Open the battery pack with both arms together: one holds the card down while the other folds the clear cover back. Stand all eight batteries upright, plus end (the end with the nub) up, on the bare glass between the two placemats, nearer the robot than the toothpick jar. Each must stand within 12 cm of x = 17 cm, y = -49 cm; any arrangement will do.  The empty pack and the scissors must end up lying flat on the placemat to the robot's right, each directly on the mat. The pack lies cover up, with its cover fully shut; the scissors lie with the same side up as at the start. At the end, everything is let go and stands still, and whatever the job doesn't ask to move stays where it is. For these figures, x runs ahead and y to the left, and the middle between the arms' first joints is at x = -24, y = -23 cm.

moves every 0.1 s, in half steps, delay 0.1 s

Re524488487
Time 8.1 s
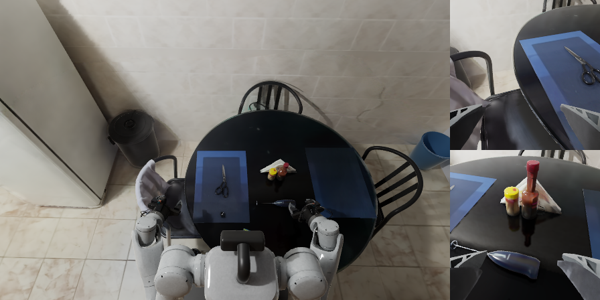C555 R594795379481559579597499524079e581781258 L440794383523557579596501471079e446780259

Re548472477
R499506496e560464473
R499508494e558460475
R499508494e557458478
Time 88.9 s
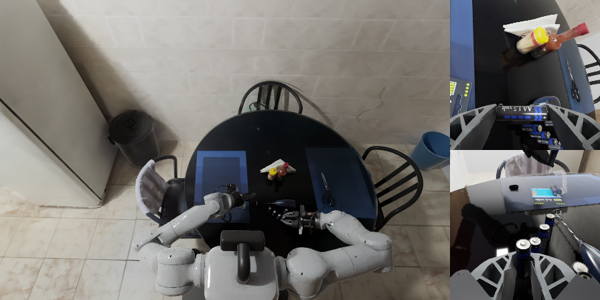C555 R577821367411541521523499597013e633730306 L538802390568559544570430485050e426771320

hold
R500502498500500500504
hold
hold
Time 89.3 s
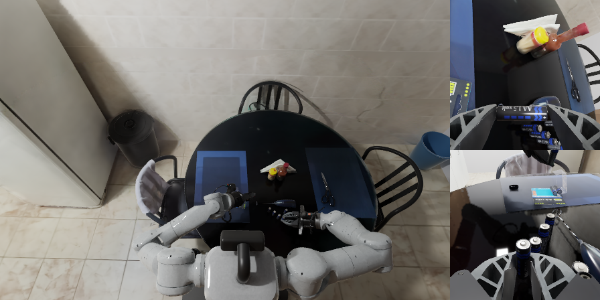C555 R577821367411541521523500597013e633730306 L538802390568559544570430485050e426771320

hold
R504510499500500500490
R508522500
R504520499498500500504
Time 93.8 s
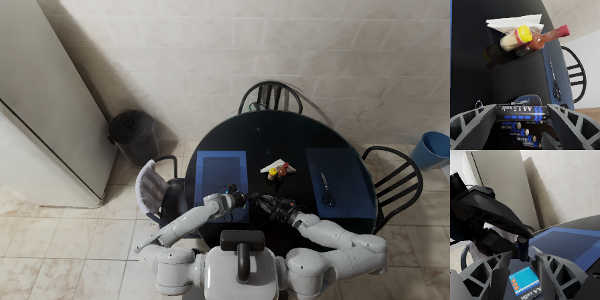C555 R547796384417501555553527580026e632737304 L542798388575550542560421486050e427772318

R504512491e493548438
R503520485e488554435
R504526483495498495500e482558428
R506528482495498495500e474568418
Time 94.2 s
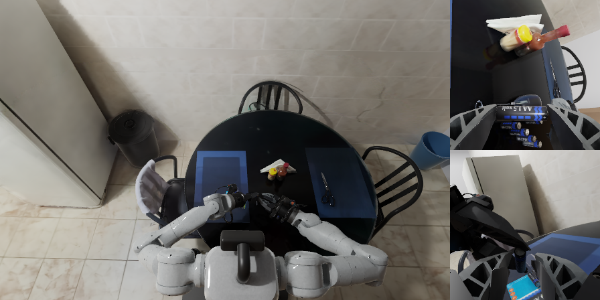C555 R546794386417498556554527580026e631744297 L542798388575550542560421486050e427772318

R511528483492500493500e466576409
R519530484492502493500e459582403
R525532484492504491500e449584396
R532534485492506491500e440586394
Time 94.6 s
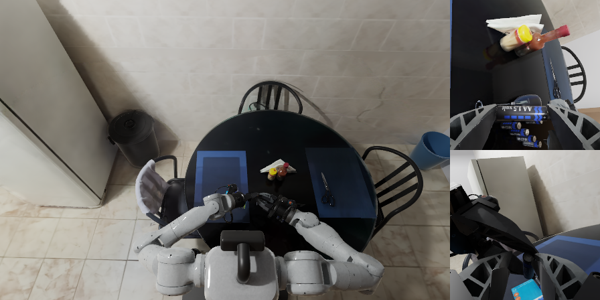C555 R543793386416497554551527582026e628752291 L542798388575550542560421486050e427772318

R537536484492506491500e433586396
R541538481490506492500e425584400
R543538481490506492500e421578407
R543538481488508492500e421568417
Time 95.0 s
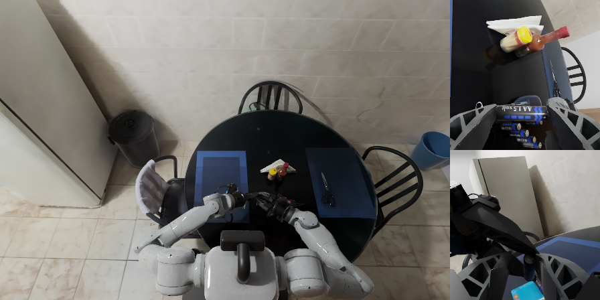C555 R542793386415496553551526582028e619764283 L542798389575550542560421486050e427772318

R543538481488508492500e426554430
R543538481488508492500
R544540478488508492500
R544542476488508490500 L501504496
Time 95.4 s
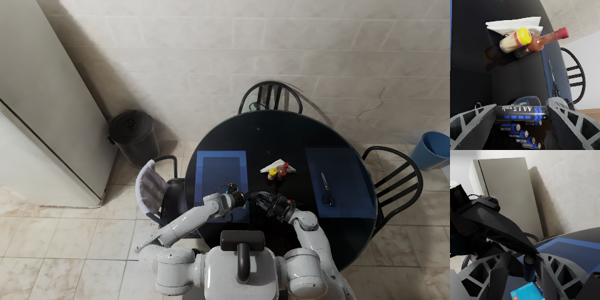C555 R542792387416496553551526582028e608774277 L542797389576550543560421486050e427772318

R544544476488506490500 L501504496
R542544477488506490500 L500504498
R538538486488508492500 L497500503
R529528492490506494500 L498498502
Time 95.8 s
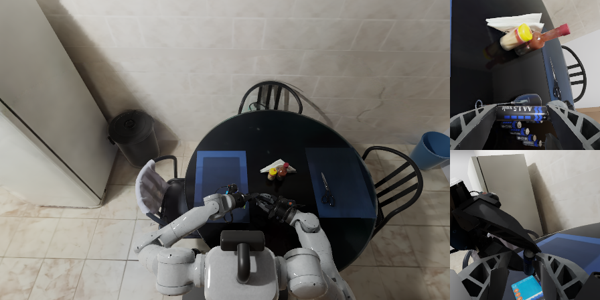C555 R544794385416498554551526582028e608774275 L542798388576551542560421486050e427772318

R519516494495504497500 L498496502
R512510497
R506506499
R504504499
